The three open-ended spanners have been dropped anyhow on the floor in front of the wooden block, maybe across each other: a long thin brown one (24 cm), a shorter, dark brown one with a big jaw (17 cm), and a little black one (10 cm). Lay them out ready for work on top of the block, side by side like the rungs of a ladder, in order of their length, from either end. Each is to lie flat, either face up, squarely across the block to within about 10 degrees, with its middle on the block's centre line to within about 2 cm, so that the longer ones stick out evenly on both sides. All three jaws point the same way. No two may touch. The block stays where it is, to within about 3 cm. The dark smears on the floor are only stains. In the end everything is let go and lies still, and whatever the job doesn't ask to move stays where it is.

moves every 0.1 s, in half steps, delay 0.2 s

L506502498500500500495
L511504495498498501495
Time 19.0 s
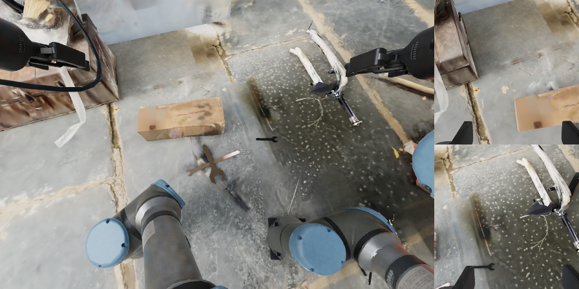C569 R582580322500587549600500498087 L417580326501587550600500497088

L540518484493494500484
L562530473490492500489
L593552461484488499475
L603564456484486499486
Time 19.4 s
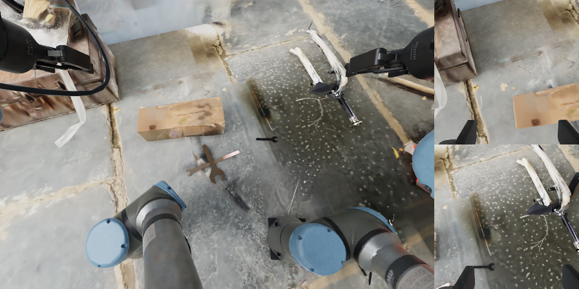C569 R582580322500587549600500498087 L421582324500588547600501499077

L616576452482484498475
L613578451482484498488
L611584453482484498484
L608588455482484498495
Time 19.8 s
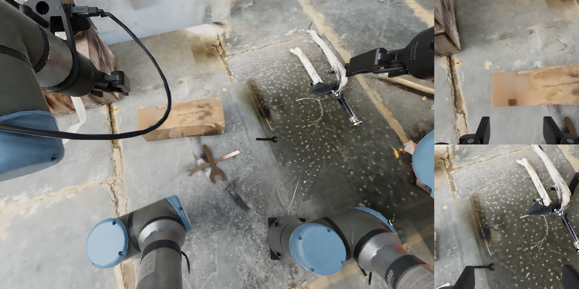C569 R582580322500587549600500498087 L440593316497592538600500508051

L605592454480486497495
L603594456480486497500
L600598458480484497500
L599602459482484496500
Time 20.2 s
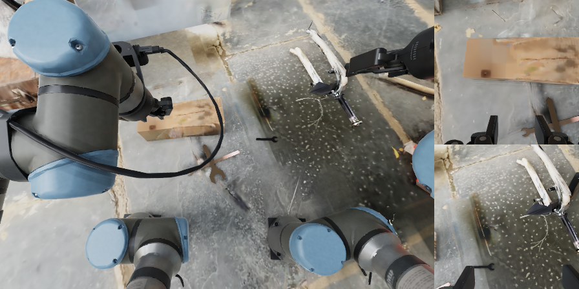C569 R582580322500587549600500498087 L460609308495596526598500518041

L594604460481484494500
L593608458481484494500
L588610462481484494500
L584614462481484494500
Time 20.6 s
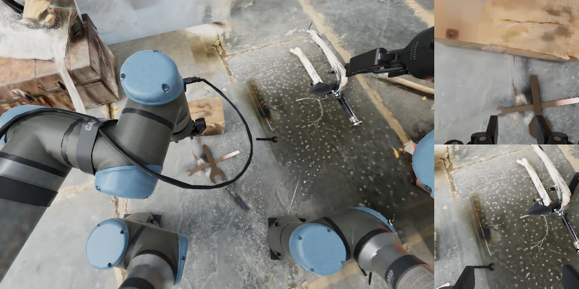C569 R582580322500587549600500498087 L477628301496599514596500528041

L568602471484486494500
L556590475487488495500
L531558485493494497500
L517534490496496498500
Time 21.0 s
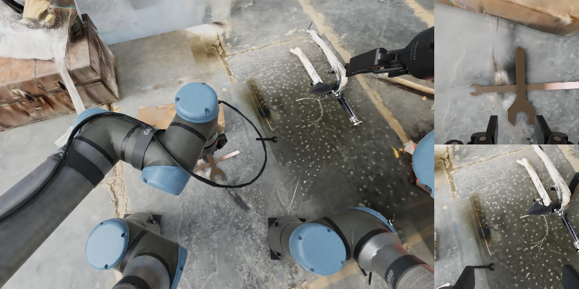C569 R582580322500587549600500498087 L491647295499600503593500537041

L505510497
L503506498
hold
hold
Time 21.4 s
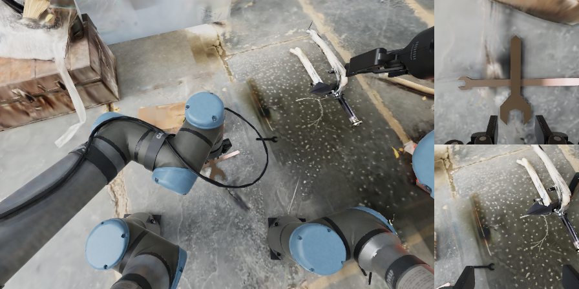C569 R582580322500587549600500498087 L494653293500600501592500539041

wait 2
L501522502
L501542504
L501578509
L503596510
L501606509
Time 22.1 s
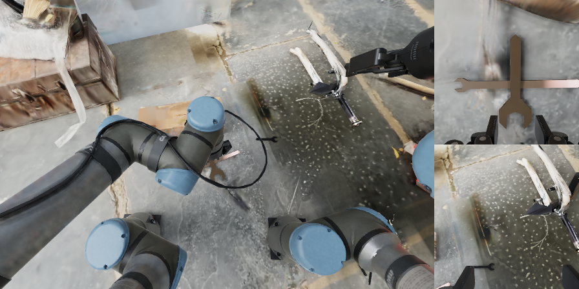C569 R582580322500587549600500498087 L495658293500600501592500539041

L500600507
L500580503
L498562501
L500534500
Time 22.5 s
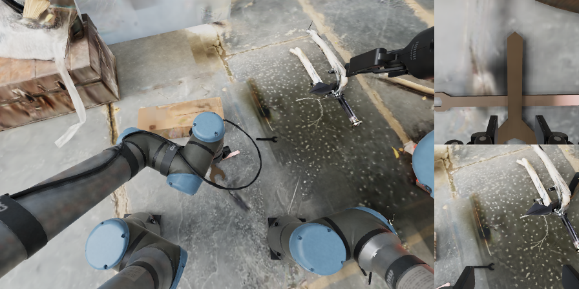C569 R582580322500587549600500498087 L495676295500600501592500539041

L500520500
L498506501
L500502500
hold
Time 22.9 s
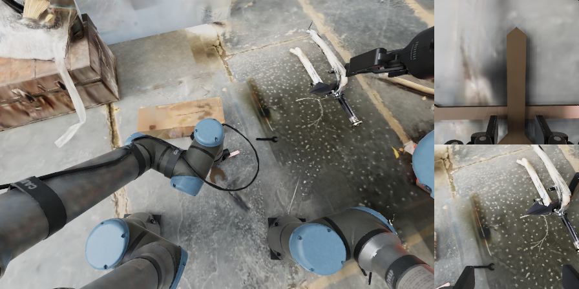C569 R582580322500587549600500498087 L495682295500600500592500539041

hold
hold
L498500501500500500460
L500500500500500500460
L500500500500500500460
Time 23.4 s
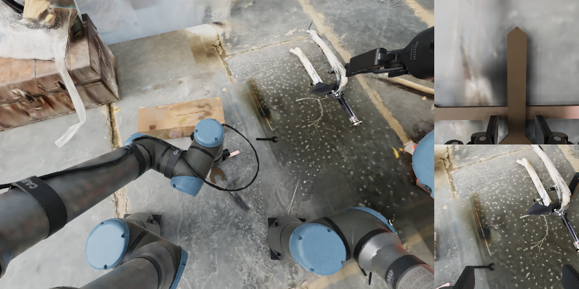C569 R582580322500587549600500498087 L495683295500600500592500539040

L500500500500500500476
L500500500500500500482
L500500500500500500482
L500494500500500500482
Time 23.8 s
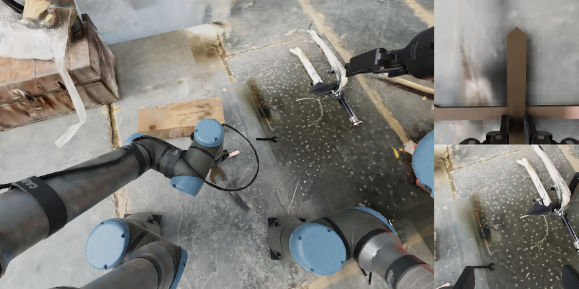C569 R582580322500587549600500498087 L495683295500600500592500539018

L500486500
L500450503
L500420503
L494378512500504500490
L488362518
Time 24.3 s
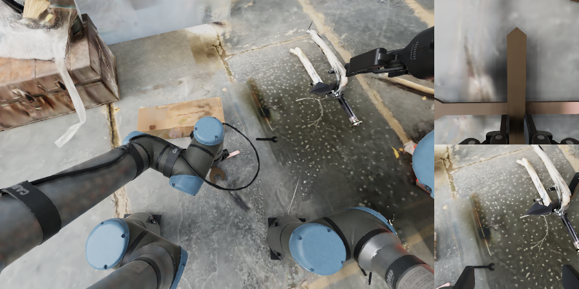C569 R582580322500587549600500498087 L495678295500600500592500539018

L466366552500510500490
L447386574502514499490
L422426605502520499490
L415454615502520499490
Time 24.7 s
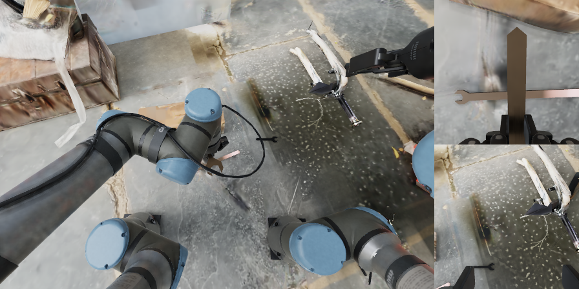C569 R582580322500587549600500498087 L491655300500600500594500535018

L406488623500520500490
L409498624500520500490
L420508609500518500490
L431510593501514502490
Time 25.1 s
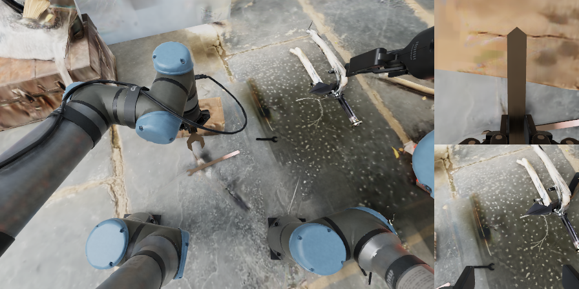C569 R582580322500587549600500498087 L476647321501600500597500523018

L457508557501508502490
L476504535
L493500510
L495500506
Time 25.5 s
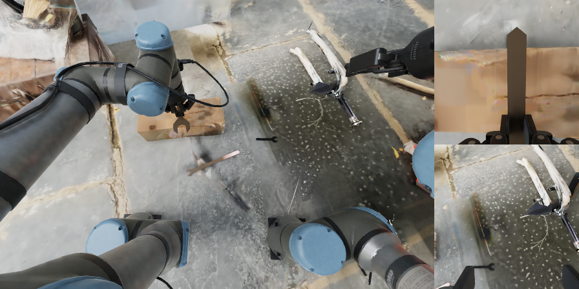C569 R582580322500587549600500498087 L465649335500600500599500515018

hold
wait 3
L500510503
L501522502
L500534500
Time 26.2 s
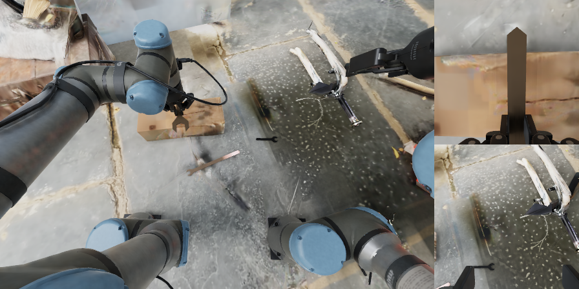C569 R582580322500587549600500498087 L464649336500600500599500515018

L499538498
L499530498
L500520497
L502508499500502500523
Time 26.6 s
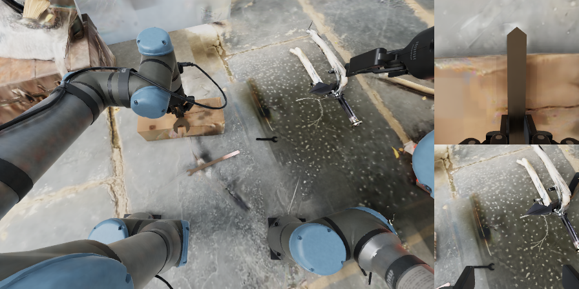C569 R582580322500587549600500498087 L464654337500600501599500515018

L502504499499502498523
L502502499499502498523
L500502497497500500515
hold
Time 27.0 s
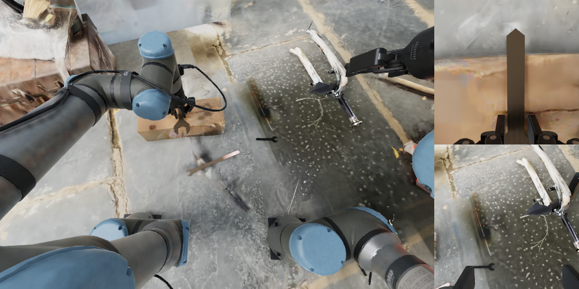C569 R582580322500587549600500498087 L464656337500600501599500514032

hold
hold
hold
L500496500
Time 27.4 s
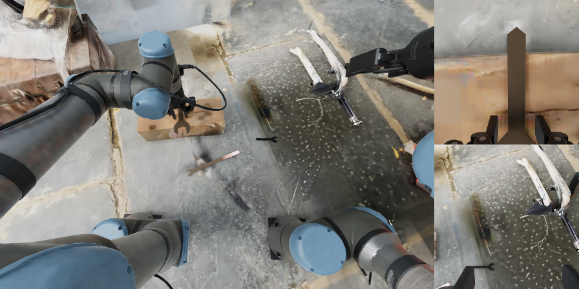C569 R582580322500587549600500498087 L464656337500600500599500515041

L500490500
L507468490
L513448481
L531442454503514500500
L543448433503528500500
L555466412500556500500
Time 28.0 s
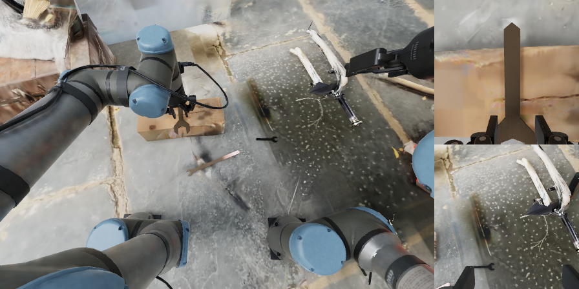C569 R582580322500587549600500498087 L466650334500600500599500514041

L555480409498576501500
L556496406500594500500
L556502406500600500500
L557510408500602500500
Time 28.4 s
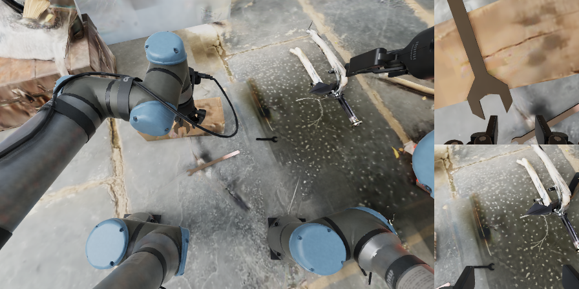C569 R582580322500587549600500498087 L476644319500600500597500477041

L558514409500602500500
L549520421500588500500
L541522434500574500500
L525518460500546500500
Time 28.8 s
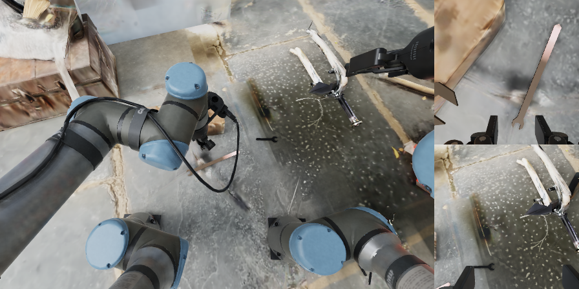C569 R582580322500587549600500498087 L486646303500600500565500424041

L514510478500526500500
L503504493500508500500
hold
hold
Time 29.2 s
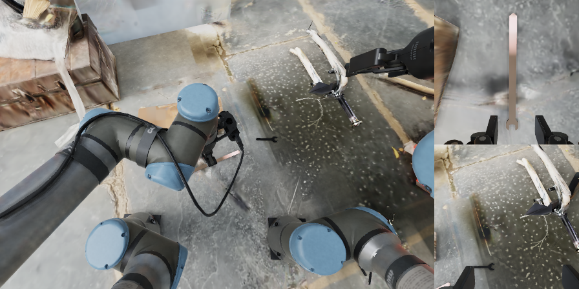C569 R582580322500587549600500498087 L490648296500600500541500409041

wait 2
L507518503
L513536508
L525572511
L532592517
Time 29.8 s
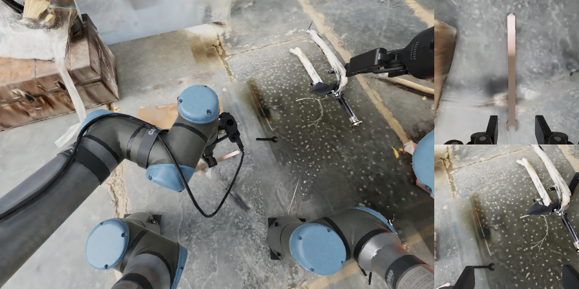C569 R582580322500587549600500498087 L491650296500600500540500408041

L535608514
L533606516
L521596509
L512586506
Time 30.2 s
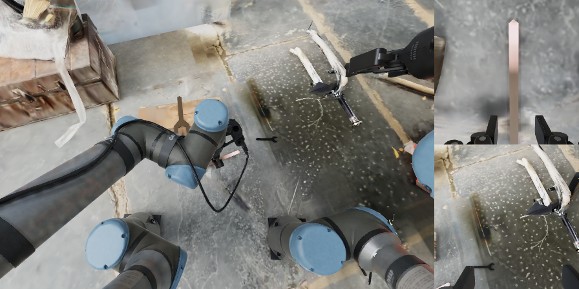C569 R582580322500587549600500498087 L497666299500600500540500408041

L503564500
L502548499
L499526498
L499516498
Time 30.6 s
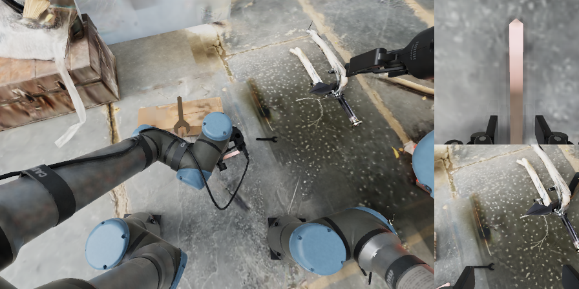C569 R582580322500587549600500498087 L499681300500600500540500408041

L500506500
hold
hold
hold
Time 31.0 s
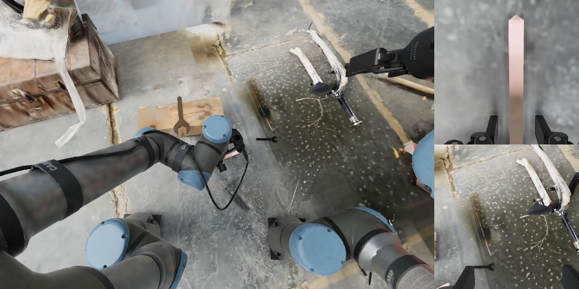C569 R582580322500587549600500498087 L499683299500600500540500408041

hold
L500500500500500500460
L500500500500500500460
L500500500500500500460
L500500500500500500475
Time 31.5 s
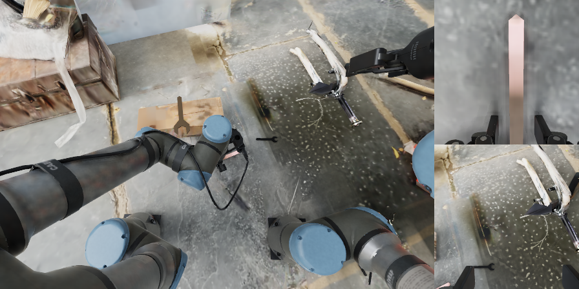C569 R582580322500587549600500498087 L499684299500600500540500408032

L500500500500500500486
L500500500500500500486
L500492500500500500486
L500486500
L497450502
L493422505
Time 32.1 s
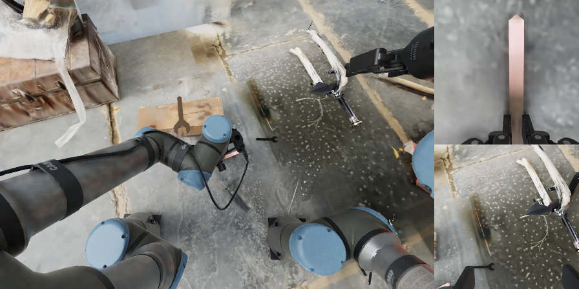C569 R582580322500587549600500498087 L499683299500600500540500408014

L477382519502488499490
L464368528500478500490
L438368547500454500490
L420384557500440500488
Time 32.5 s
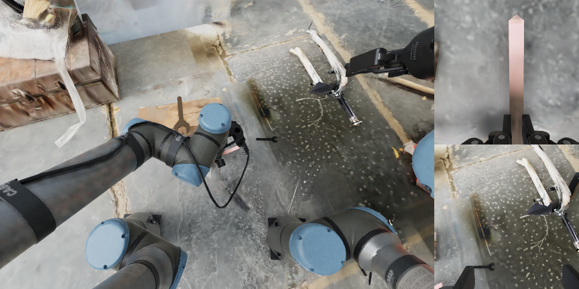C569 R582580322500587549600500498087 L496668301500600500543500410013

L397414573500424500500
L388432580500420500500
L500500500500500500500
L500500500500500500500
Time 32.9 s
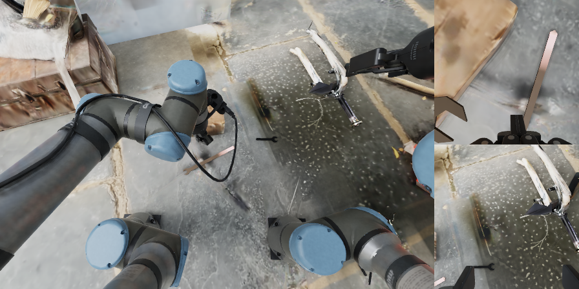C569 R582580322500587549600500498087 L482648312500600500574500433000

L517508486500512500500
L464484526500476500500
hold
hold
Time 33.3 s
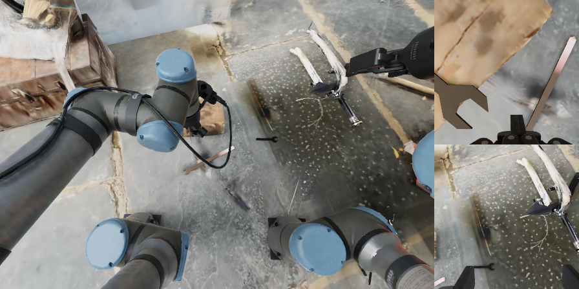C569 R582580322500587549600500498087 L479647314500600499578499438000

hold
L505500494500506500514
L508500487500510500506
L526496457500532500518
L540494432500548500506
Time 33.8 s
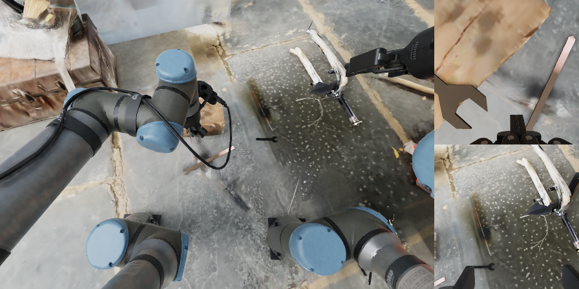C569 R582580322500587549600500498087 L479647314500600500577500437006

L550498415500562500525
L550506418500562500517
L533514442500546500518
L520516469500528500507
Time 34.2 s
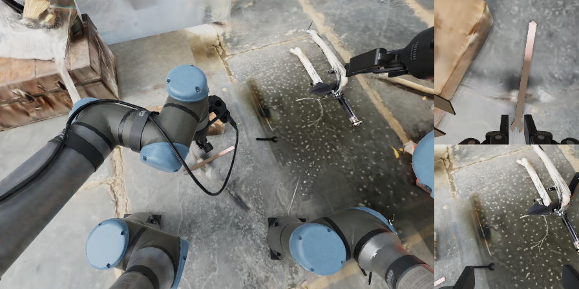C569 R582580322500587549600500498087 L486646302500600500555499417024

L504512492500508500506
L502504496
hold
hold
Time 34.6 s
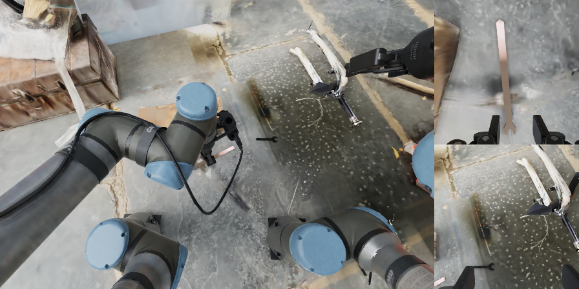C569 R582580322500587549600500498087 L490649296500600500540499409037

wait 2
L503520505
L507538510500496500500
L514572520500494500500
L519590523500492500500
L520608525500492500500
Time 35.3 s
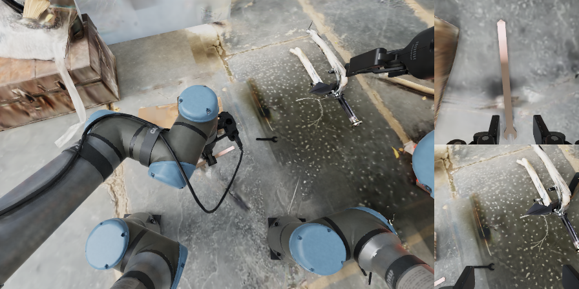C569 R582580322500587549600500498087 L491653298500600500542500409037

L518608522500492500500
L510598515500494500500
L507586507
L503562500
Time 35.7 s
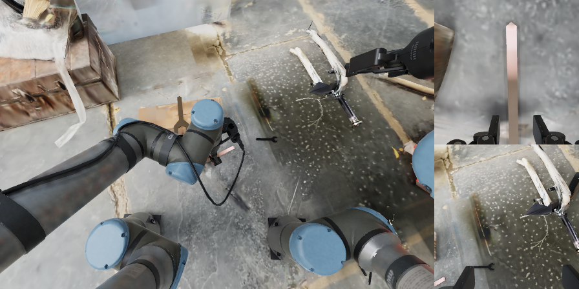C569 R582580322500587549600500498087 L494671302500600500546500411037

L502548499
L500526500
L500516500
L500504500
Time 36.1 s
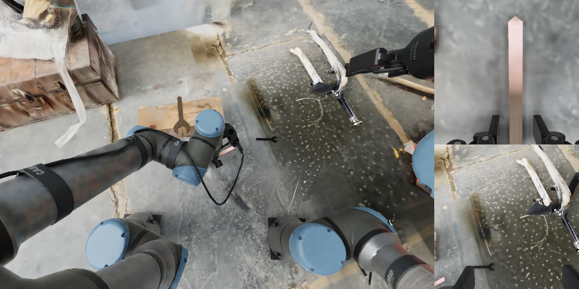C569 R582580322500587549600500498087 L494682302500600500547500412037

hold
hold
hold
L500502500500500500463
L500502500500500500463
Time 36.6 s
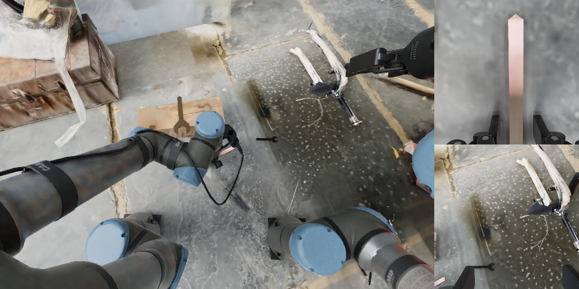C569 R582580322500587549600500498087 L494683302500600500547500412037

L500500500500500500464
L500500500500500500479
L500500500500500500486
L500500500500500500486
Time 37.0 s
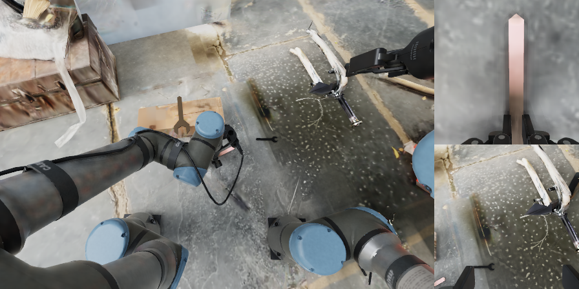C569 R582580322500587549600500498087 L494684302500600500547500412014

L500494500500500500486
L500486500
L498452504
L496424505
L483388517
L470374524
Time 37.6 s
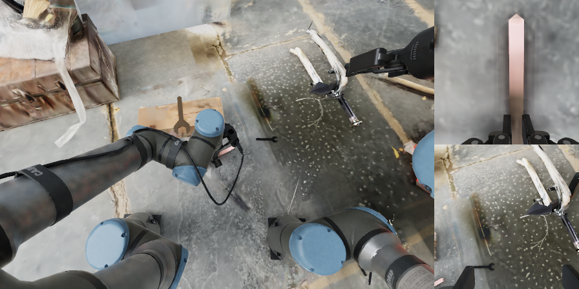C569 R582580322500587549600500498087 L494679302500600500547499412014

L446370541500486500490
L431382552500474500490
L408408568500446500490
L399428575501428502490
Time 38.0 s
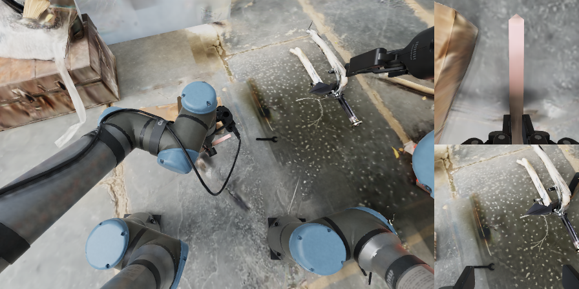C569 R582580322500587549600500498087 L488657307500600499551499414014

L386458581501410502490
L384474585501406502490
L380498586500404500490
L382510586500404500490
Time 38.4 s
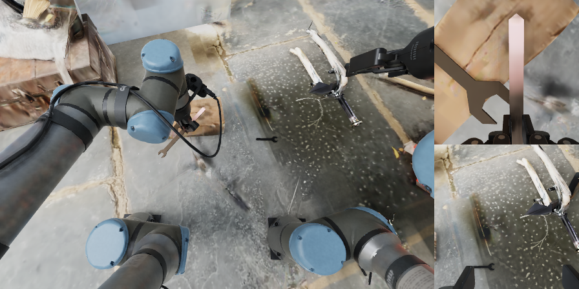C569 R582580322500587549600500498087 L469645321500600500584500445014

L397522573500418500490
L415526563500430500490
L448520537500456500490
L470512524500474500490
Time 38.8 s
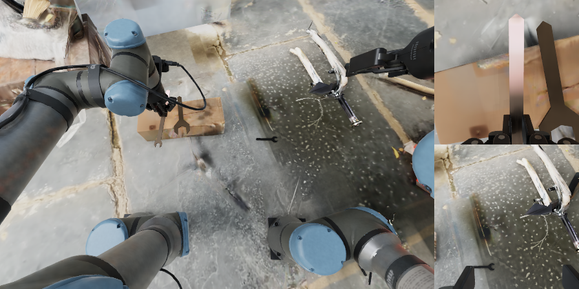C569 R582580322500587549600500498087 L449647335500600500600500498014

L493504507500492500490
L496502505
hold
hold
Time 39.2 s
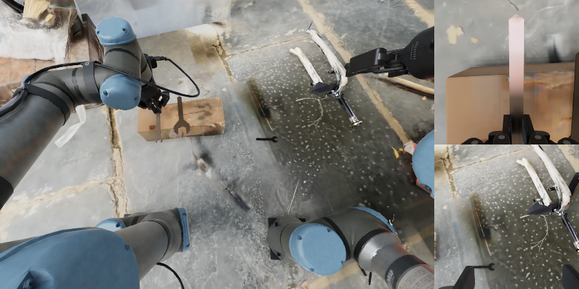C569 R582580322500587549600500498087 L444650339500600499599500514014

L498510501
L498522501
L499534498
L499536498
L499528498
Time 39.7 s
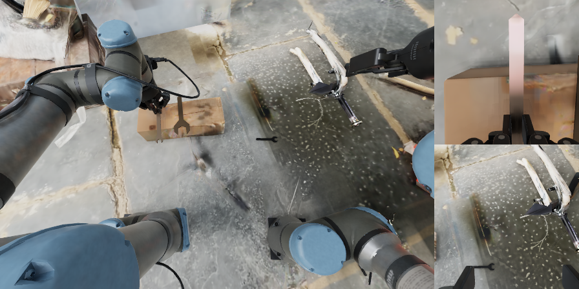C569 R582580322500587549600500498087 L444652339500600500599500515014

L500518500
L500506500500500500523
L500504500500500500523
L500502497500500500523
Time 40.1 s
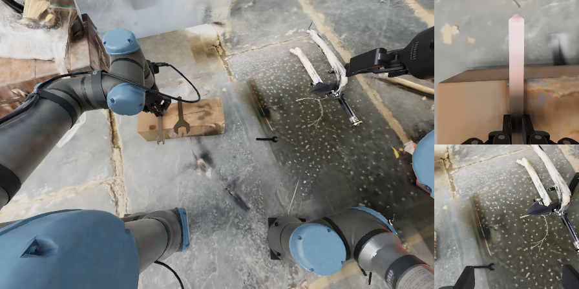C569 R582580322500587549600500498087 L443656339500600500599500515014

L500502497500500500514
hold
hold
hold
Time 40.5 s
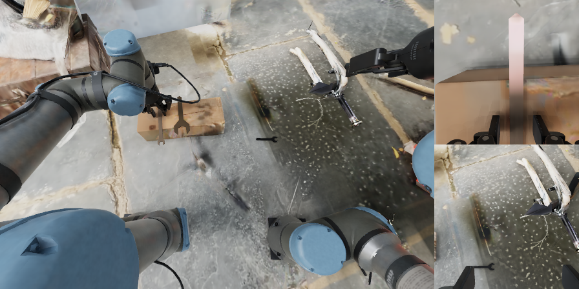C569 R582580322500587549600500498087 L443657339500600500599500515037

R496504501500504500494 L500494500
R493510500497506500494 L500488500
R477536502493524500481 L497458500
R462560502487538502486 L493432497
R446594504481558504470 L483396493
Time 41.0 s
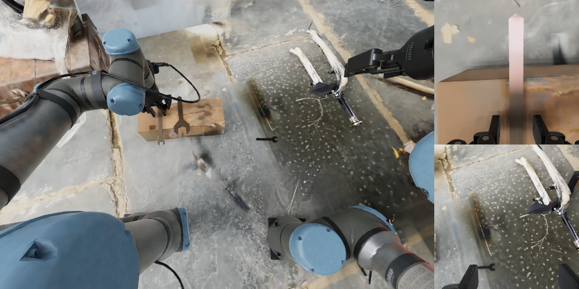C569 R581581322502588548600500495081 L443655339500600500599500515037

R444612503477568506483 L474384487
R444628503477574509471 L459376480
R445630502478576511485 L453380475
R450632502480576514481 L450398474
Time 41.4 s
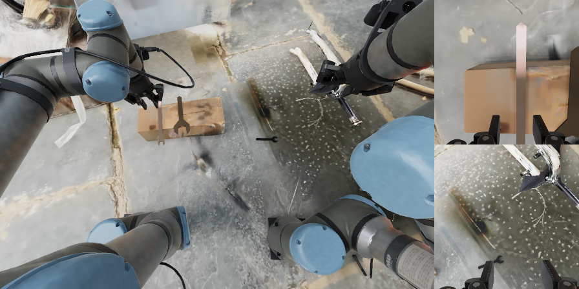C569 R572598323514593534592501460051 L440637337500600500599500515037

R450632502482576516494 L454414476
R455634503484574519494 L470450485
R457634501485576520500 L481470491
R462634502489576523500 L495492496
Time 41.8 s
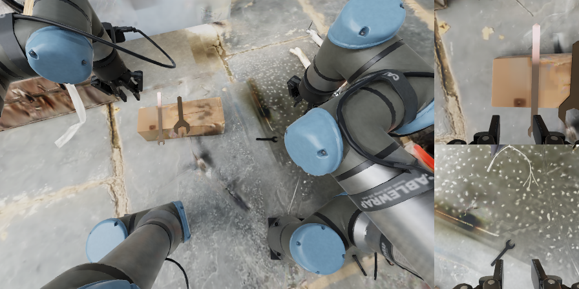C569 R562622323517597515563500422031 L432620333500600500599500515037

R462634502492576523500 L496494498
R471618501495564521500
R476602500496556518500
R487562499498534511500
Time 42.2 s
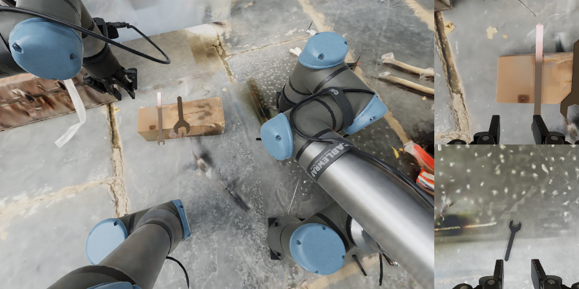C569 R555646324507600502520500402031 L431618332500600500599500515037

R493538500497520507500
R500510500
R500506500
hold
